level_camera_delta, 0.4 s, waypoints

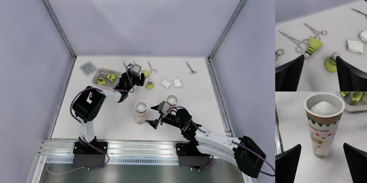R 66 813 336, -91 12 41, 41 -3 91, 84. L 18 816 623, 54 14 83, 84 -5 -53, 60. Camera 963, -1 86 52, 100 1 0

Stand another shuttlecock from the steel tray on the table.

R500500500500500500501 L395530509460482511496
